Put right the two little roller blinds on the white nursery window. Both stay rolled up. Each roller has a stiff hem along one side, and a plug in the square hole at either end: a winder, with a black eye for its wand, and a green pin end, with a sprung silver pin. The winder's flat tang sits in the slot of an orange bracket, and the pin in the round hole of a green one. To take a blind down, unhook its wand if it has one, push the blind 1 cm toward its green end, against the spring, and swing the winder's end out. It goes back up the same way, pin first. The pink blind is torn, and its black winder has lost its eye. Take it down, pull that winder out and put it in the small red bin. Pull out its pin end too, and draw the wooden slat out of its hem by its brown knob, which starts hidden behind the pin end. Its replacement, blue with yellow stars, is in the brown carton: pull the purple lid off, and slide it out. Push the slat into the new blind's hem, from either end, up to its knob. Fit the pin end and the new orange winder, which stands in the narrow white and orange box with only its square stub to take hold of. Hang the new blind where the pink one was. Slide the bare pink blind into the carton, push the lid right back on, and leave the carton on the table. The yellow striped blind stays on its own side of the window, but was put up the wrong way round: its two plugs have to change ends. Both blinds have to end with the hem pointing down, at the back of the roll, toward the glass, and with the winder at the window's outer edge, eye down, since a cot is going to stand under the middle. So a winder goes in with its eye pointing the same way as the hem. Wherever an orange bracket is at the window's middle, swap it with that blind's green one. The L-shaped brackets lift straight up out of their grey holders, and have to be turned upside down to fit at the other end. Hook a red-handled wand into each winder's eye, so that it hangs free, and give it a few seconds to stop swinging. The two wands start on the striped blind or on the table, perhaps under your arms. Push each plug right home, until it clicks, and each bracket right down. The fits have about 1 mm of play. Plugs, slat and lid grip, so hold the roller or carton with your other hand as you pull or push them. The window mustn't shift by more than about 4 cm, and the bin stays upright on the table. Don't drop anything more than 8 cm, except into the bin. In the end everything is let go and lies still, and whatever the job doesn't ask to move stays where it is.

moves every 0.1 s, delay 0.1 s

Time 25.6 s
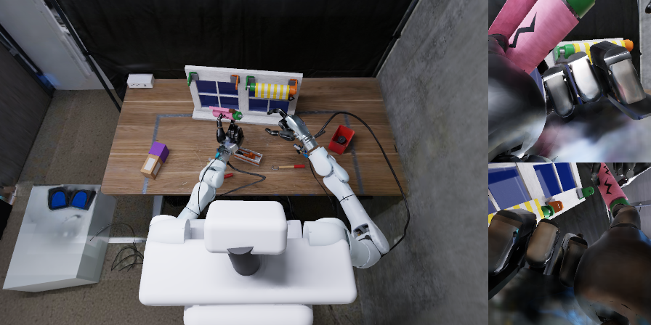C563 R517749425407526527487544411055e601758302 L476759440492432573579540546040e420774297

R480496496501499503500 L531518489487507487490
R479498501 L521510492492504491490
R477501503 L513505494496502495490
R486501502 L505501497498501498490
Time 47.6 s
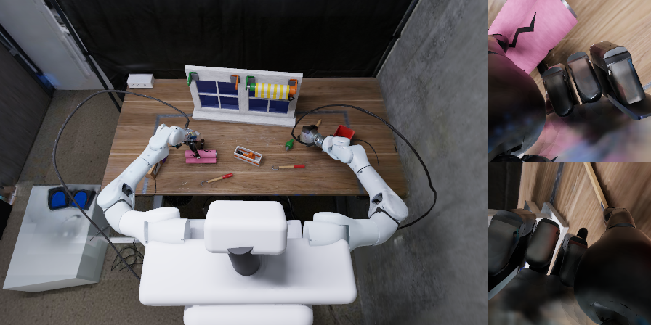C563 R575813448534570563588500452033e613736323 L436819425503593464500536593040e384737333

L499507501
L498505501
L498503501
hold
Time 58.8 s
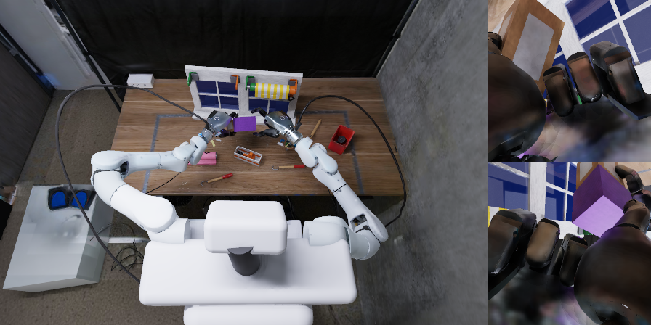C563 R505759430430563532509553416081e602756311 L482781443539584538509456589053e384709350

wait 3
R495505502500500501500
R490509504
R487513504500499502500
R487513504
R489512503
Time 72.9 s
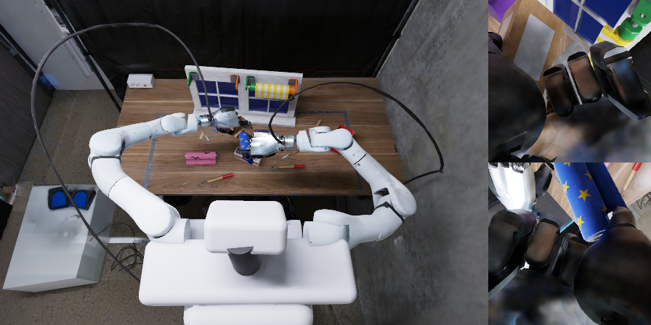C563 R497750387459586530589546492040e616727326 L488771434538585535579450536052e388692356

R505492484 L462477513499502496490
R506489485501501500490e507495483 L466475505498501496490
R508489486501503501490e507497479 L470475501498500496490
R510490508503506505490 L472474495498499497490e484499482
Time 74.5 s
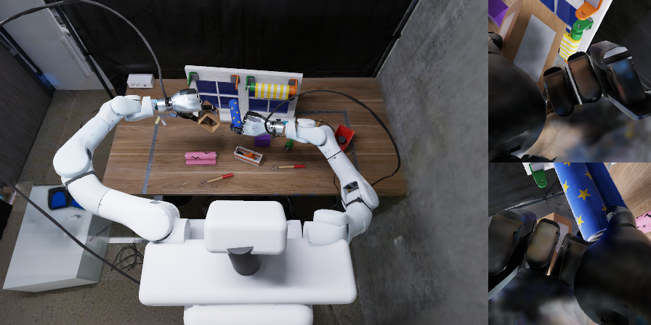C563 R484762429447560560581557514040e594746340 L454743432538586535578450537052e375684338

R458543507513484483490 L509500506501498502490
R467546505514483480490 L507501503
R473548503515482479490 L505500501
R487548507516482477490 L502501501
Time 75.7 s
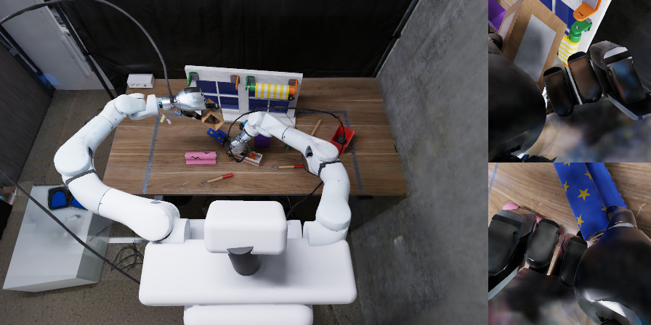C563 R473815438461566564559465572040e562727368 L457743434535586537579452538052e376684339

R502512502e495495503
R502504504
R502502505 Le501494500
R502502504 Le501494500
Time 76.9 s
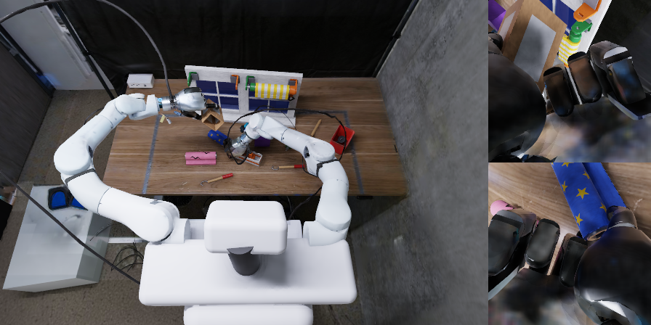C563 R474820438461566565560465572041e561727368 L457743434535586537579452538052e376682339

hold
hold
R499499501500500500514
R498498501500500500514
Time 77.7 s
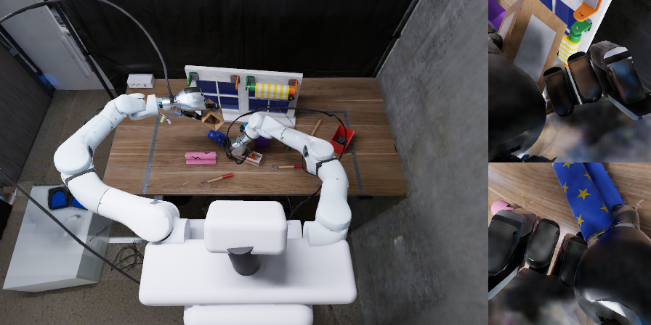C563 R474820439461566564559465572051e560726369 L457743434535586537579452538052e376682339

hold
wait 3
R500487500
R500474500
R500466501
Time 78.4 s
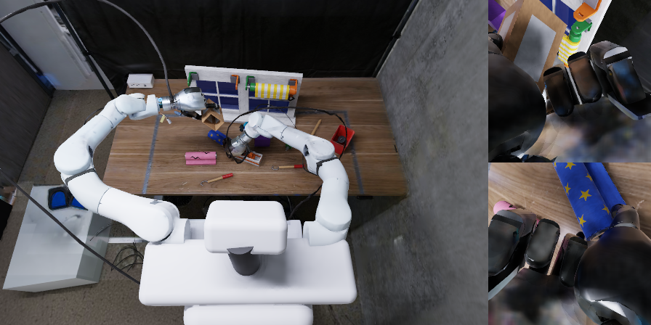C563 R474817438461566564559465572051e561724370 L457743434535586537579452538052e376682339

R499465501
R507471499500501501500e516476505 L489496505501501501490
R515476498499501502500e522477503 L478493511502502502490
R518478497499501505500 L467489517503502503490
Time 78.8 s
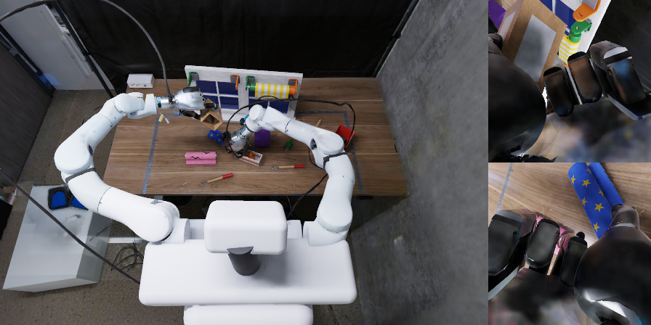C563 R475804438460566564561466572051e567717371 L455742435535586537580452537052e377681340

R512476493498501509500 L461486519503502503490
R493463490497503516500 L460482519
R478453490497504521500 L461480517500499502490
R468448493498505523500e520500492 L467484515500497503490
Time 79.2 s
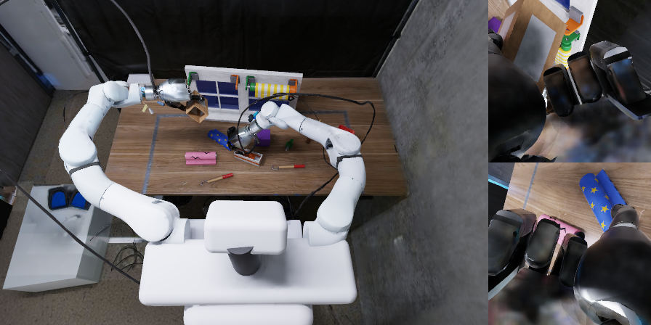C563 R477792436452561563568480571051e579714368 L440736441533586538582454533052e380679345

R467447497499507522500e515502493 L472488515499496504490e505501507
R469447500498508521500 L478490512499496504490e504502507
R469446502497509522500 L485485512500496502490
R473445507496511522500 L488485509500497502490
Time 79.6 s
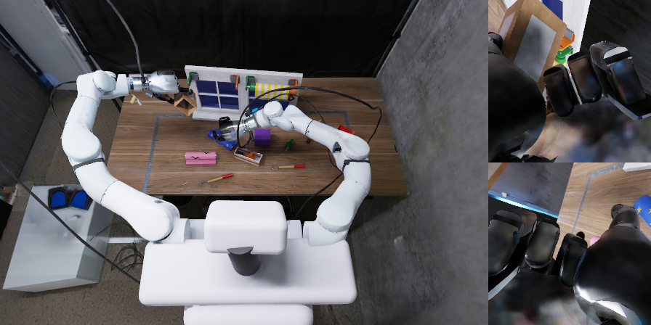C563 R463770435442545568578505563051e584716365 L430732446527588538583459537052e383678349

R477444510495512522500 L490485508500497502490
R483444516493514523500 L492483507
R488444520491515524500 L494481507501498500490
R496448525488517523500 L496479506e503499504
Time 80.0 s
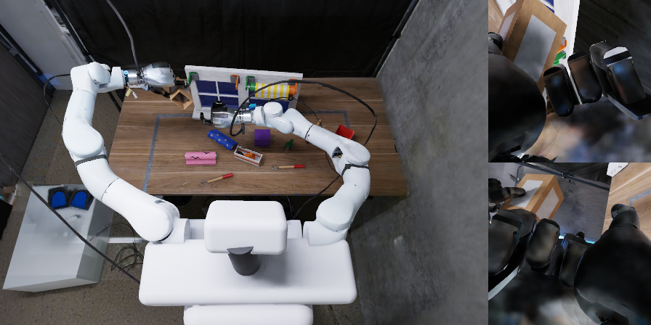C563 R455747441443533576582536545051e585721363 L426726449524589539583460540052e386675351

R500451528486518523500 L497478505
R508462531483519522500 L501475505501498498490
R514473532481519520500 L502476504
R520488531479519518500 L500478503501499499490
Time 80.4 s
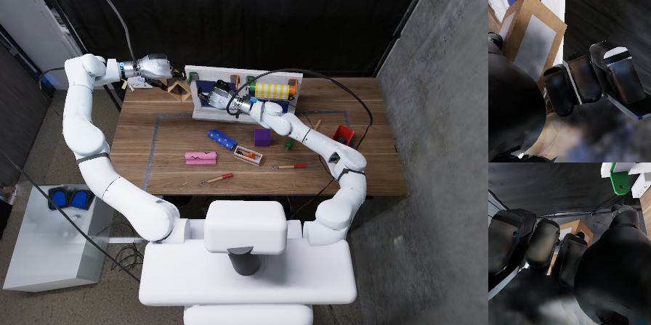C563 R457730454455534583573568512051e584728361 L426717451524588540581459542052e388673352

R522496529478519517500 L501478503502499498490
R523510525476518514500 L502477505503499497490
R523517522476517513500 L501477507503499497490
R523528516474516512500 L503476508504499497490
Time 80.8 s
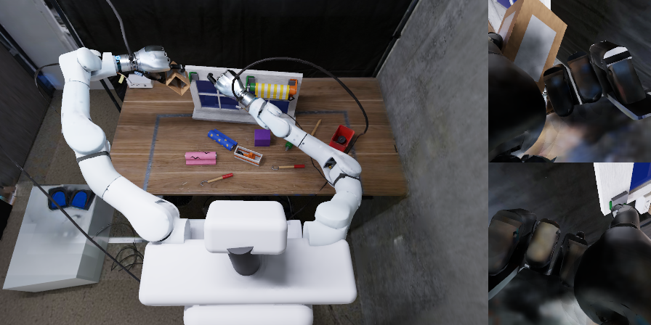C563 R466731466468553579553579469051e581735359 L426708453526586543579455541052e389671353

R522536512473515512500 L503477508505499497490
R519544503472514510500 L504478506505500496490
R516550497471513509500 L505478504505500495490
R511554488471512508500 L507481502504501495490
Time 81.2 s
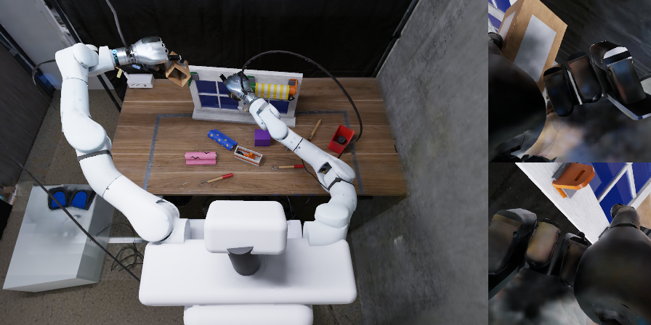C563 R475747470473576559530565430051e576741357 L428699456531582549576448539052e390670353

R507556482471511507500 L506486501503501496490
R502555475471509506500 L505492501502500497490e495508498
R499553471472508505500 L504497501e493509497
R495550467474507504500 L506500497
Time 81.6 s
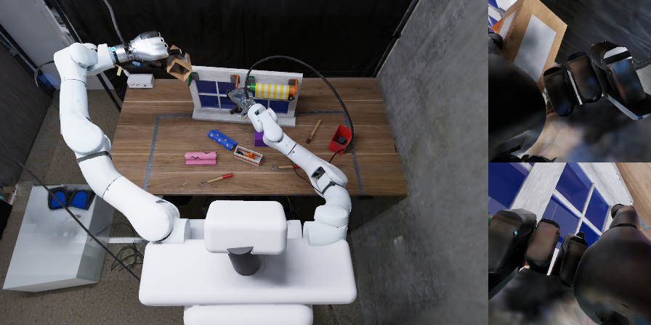C563 R477770461472592527513531406051e571746355 L430694456535578551574443537052e389671352

R491549464474506504500 L508503495500500498490
R485545460475505503500 L508511491498501499490
R483541459477504503500 L509516487497502500490
R477537458479503502500 L513519481496502501490
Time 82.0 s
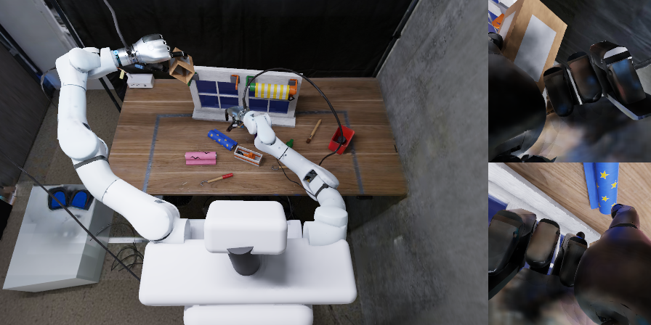C563 R472789446467594495504496400051e564749353 L433696454536578550573442537051e385674349

R475536458480502501500 L513525476495502502490
R474528465485501500500 L516527470494504502490
R477523472488501499500 L515527468494504503490
R478519478492501499500 L513525468494504503490
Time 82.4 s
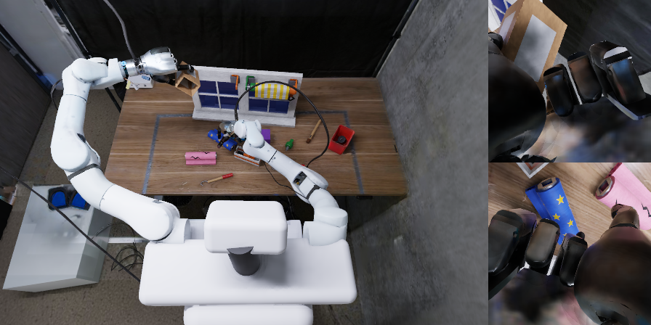C563 R461801431465590473502471404051e555751353 L438705444536582544575446539051e379677343

R480515483495500499500 L513522469495504503490
R487518490497500499500 L509515478496502503490
R494523495 L505509487498501502490
R499517497 L502503494
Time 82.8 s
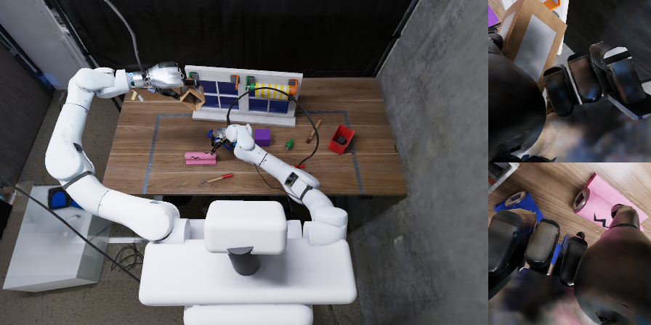C563 R454808426466588467501466406051e548752352 L442712434535586537578451539051e375680337

R500507497 L500502498
hold
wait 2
R499507499
R499514499
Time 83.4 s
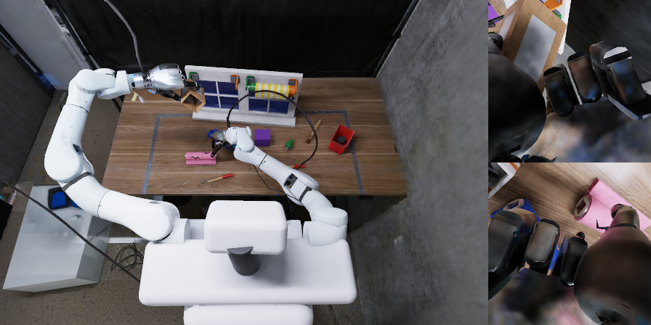C563 R454811425466588467501465406051e547753351 L442712434535586537578452539051e375680337

R500519498
R501520498499499500500
R500517498
R501514499
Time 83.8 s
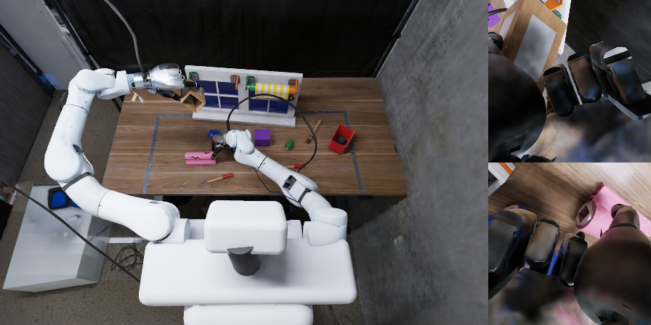C563 R454817425467588466502465406051e547754350 L442713434535586537578452539051e375680337

R500509499
R501507499
R499503500500500501487
R498501501500500501487
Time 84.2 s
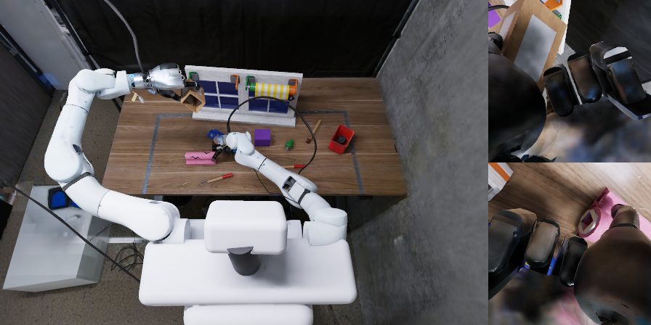C563 R454821425467588466502465406049e546754349 L442713434535586537579452539051e375680337

R498500501500500500470
R499500500500500500476
R500500500500500500478
R501500500500500500478
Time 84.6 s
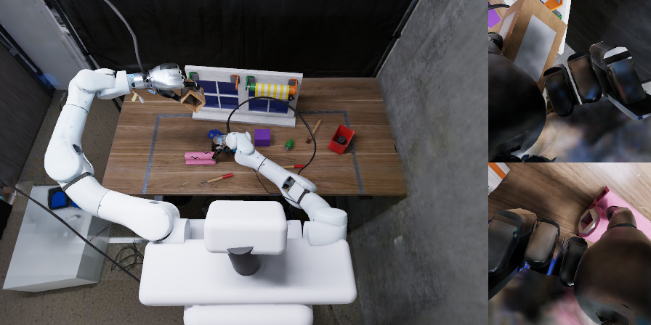C563 R453821425466588466502465406040e546754349 L442713434535586537579452539051e375680337

R501500500500500500478
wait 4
R500488500
R500475500
R499466503
R499464504
R499468501 L496511504500500501490
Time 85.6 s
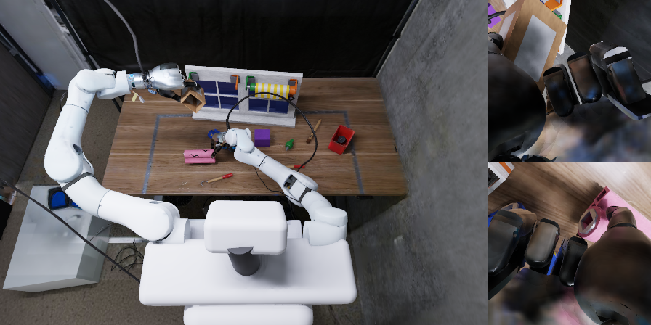C563 R453812424466588465503464407040e547753351 L442713434535586537579452539051e375680337

R499471499502501500490 L492521509501499502490
R500473495 L487530513502498503490
R501474491502501501490 L484535513502498503490
R503474489 L484541512502498504490
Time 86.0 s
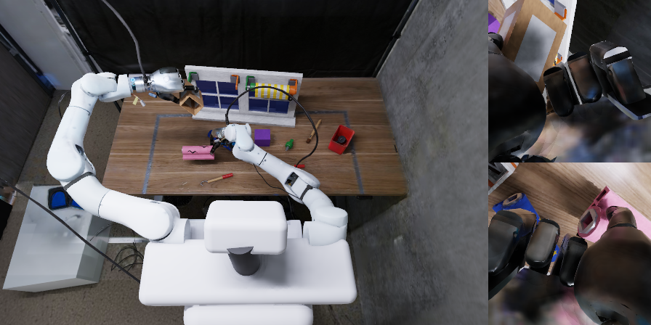C563 R454801422466588467502465406040e549751353 L438722437530587540580454539051e375682338

R503475487501499500490 L486545512502498505490
R506477487500498498490e513489511 L494549511502500506490
R510478488501498497490e515485514 L500552510503501507490
R515482489500498496490 L510554509504502507490
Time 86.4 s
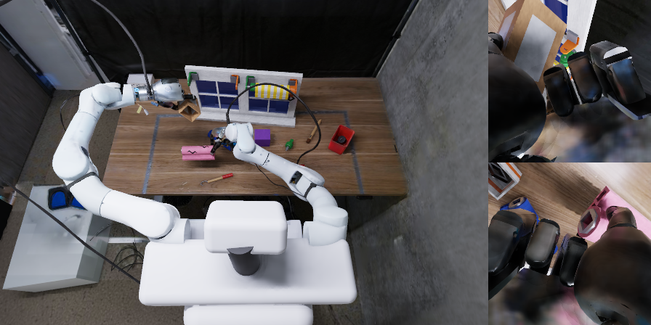C563 R456792417467588467502465406040e553749355 L433740443522587544583460539051e375687339

R517485487498498496490 L516555509504502507490
R523488491497499494490 L526555507503503506490
R528489493497499493490e521472518 L531554506502503504490
R534490496497500492490e525466519 L539550503
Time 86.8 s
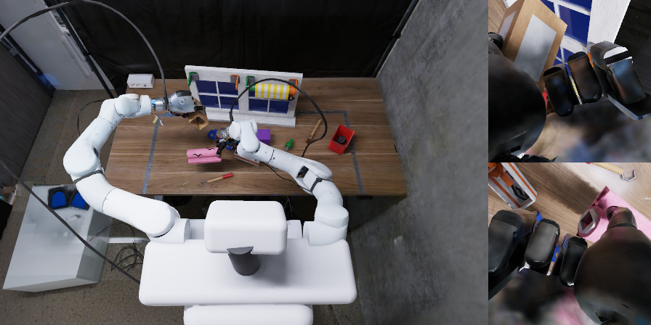C563 R464787411475589462502461408040e560743359 L440761448515586549587465534051e378693343

R540489498496502491490 L543547501
R546489497494504491490 L550539498500500496490
R550488497494505490490 L553535495501498494490
R554485497493506490490e532447514 L553528491502493491490
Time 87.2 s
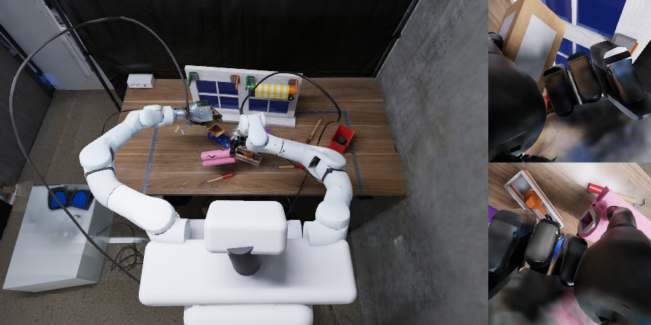C563 R482784408484588454493453412040e570730365 L458778449516585551586463534051e382701349

R557481496492506490490 L555520488502490489490
R556478496492507491490 L547510485503486488490
R552478493491508493490 L540503484504484487490e496532485
R545477494492510494490 L528497483505481486490e496533482
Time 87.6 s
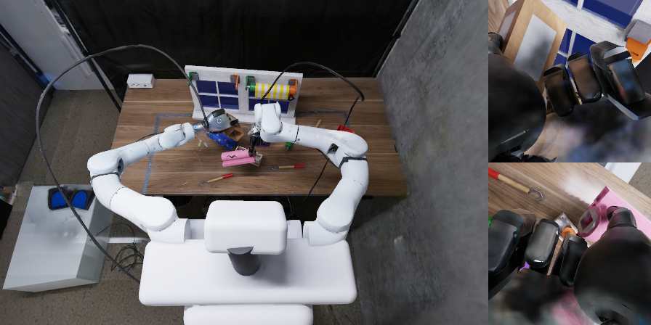C563 R504777405490582444479443421040e582711368 L476785446518579558573449546051e382711347

R540478496492511495490 L519494484506478486490
R532479501493512497490 L507493485507476488490
R529481508494514498490 L501495484506475490490
R521483515496514498490 L494500484504476492490
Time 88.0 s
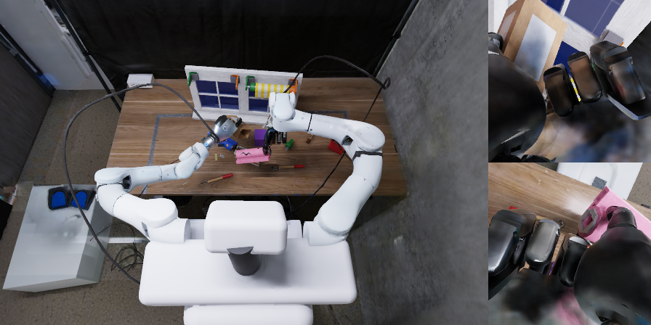C563 R519769403485575436464435433040e589697366 L480782442508569571544433560051e383724343

R516486519497513499490 L491503484503477493490
R509489522498511499490 L487507485500478494490
R506492525499510499490 L487509485498480493490e523534496
R500494524500507500490 L484510486496482492490e518533490
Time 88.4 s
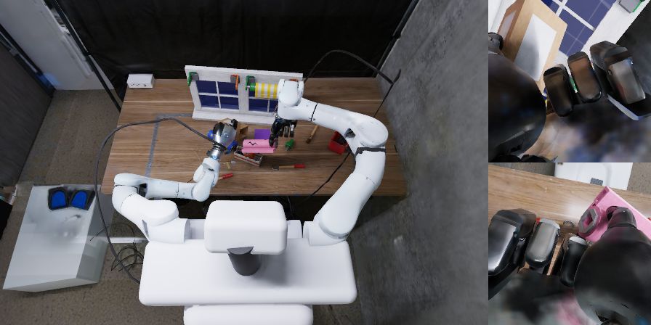C563 R524764410475572436453433443040e588690366 L475781437491566574516427567051e392737344

R497496523501504501490e488487505 L482510487494482490490
R489500518e484487506 L487505492496487493490
R486502516 L494504496498493496490
R490503508 L496502499499497498490e502510489
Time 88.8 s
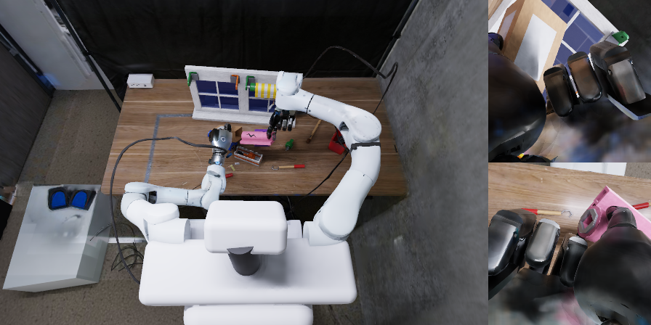C563 R521763417471573437451433444040e583686369 L470784432483572567495431572051e397747340

R497502503 Le500506492
hold
hold
hold
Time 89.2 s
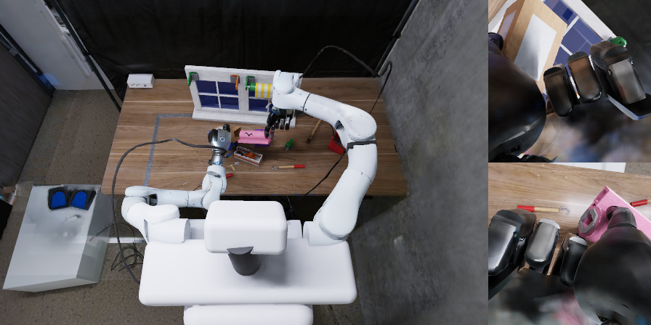C563 R520764419472573437451433444040e580687370 L469784432483573566492432573051e397749338

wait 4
R499502502500500502490
R499504504500500503490
R499504505500500503490
R499504505500500503490e500494499
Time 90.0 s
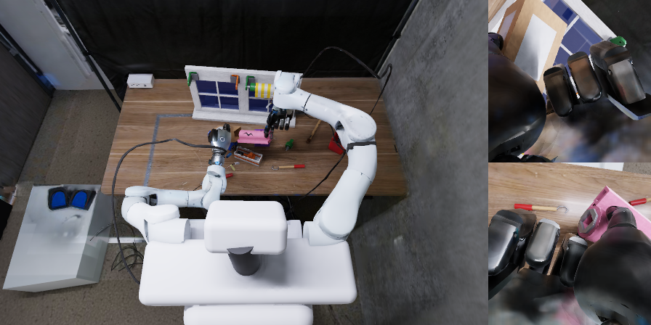C563 R519765420470572437452432444040e580688370 L469784432483573566492432573051e397749338

R498504505499499503490e499491499
R501502507500499502490
R501501504
hold
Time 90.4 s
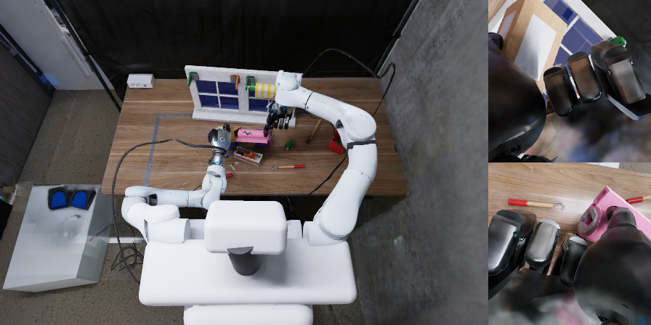C563 R519767421468570437456430444040e580687370 L469784432483573566492432573051e397749338

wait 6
R498501501
R496502502
R495502502
R496501502e495491501
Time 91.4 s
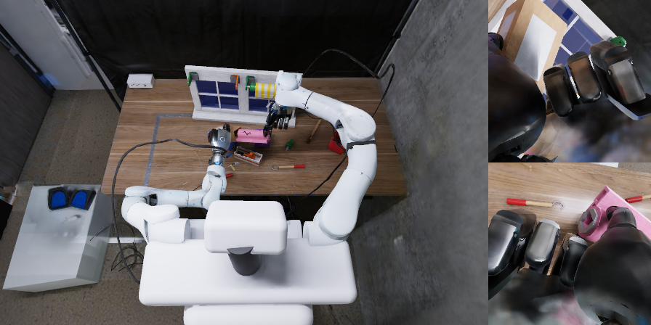C563 R518767422468570437456430444040e580687370 L469784432483573566492432573051e397749338

R496501502e495489500
R498501503
R498501502
R498502502
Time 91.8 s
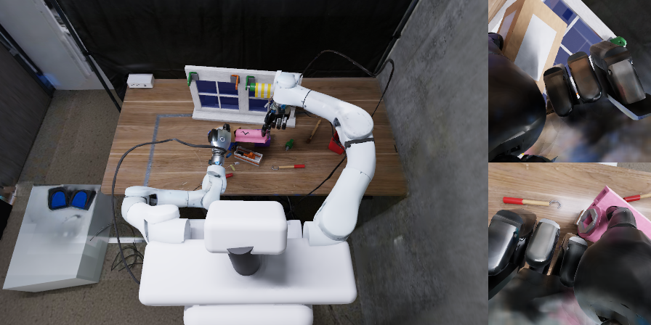C563 R516768422468570437456429444040e578685371 L469784432483573566492432573051e397749338

R497502502
R496502501e495493501
R498502501e497492500
R501500502
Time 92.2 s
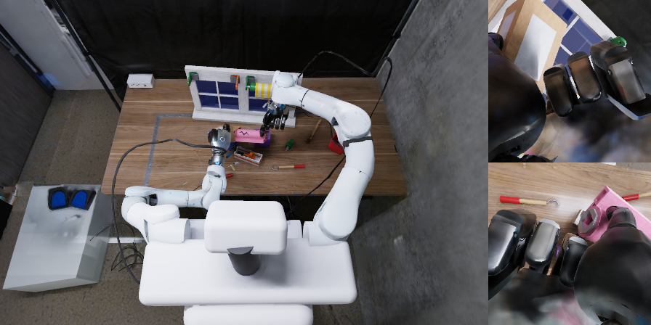C563 R515769423467570436456429444040e576684371 L469784432483573566492432573051e397749338

hold
hold
hold
R491503503
R482507506
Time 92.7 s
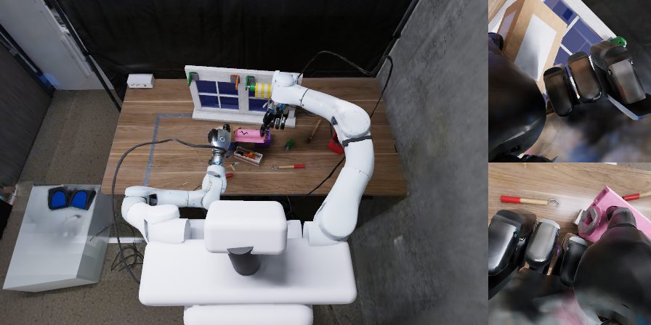C563 R514769423468570437456430444040e575683371 L469784432483573566492432573051e397749338

R477510506
R477510507
R477509507
R477509507
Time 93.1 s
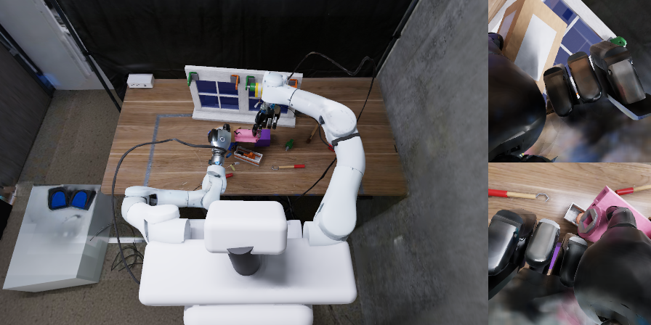C563 R506772426468570437456430444040e566686374 L469784432483573566492432573051e397749338

R477510507
R477510507
R485507505e481501501
R492504503e489497500
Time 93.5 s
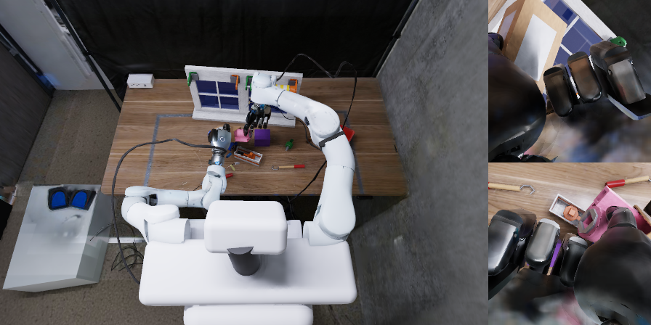C563 R496776428468570437456430444040e556689375 L469784432483573566492432573051e397749338

R496502502
R495502503
R495503502
R494504501
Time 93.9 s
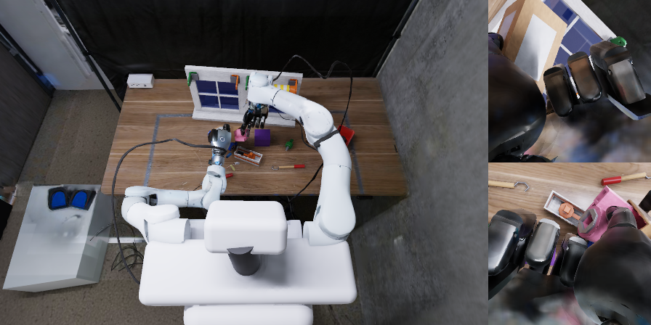C563 R494777430468570437456430444040e552689375 L469784432483573566492432573051e397749338

R494504502
R495504502
R498503501
hold
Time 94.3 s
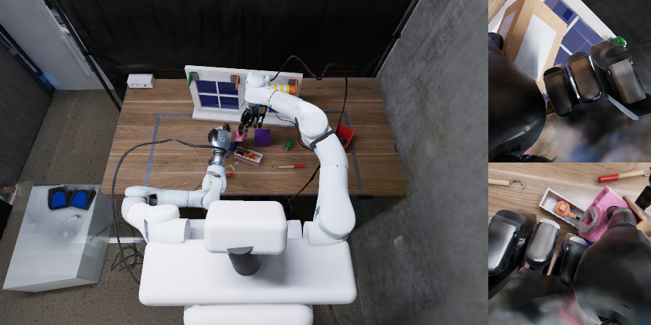C563 R491777430468570437456430444040e549690375 L469784432483573566492432573051e397749338

hold
hold
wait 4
R499500499500500501514
hold
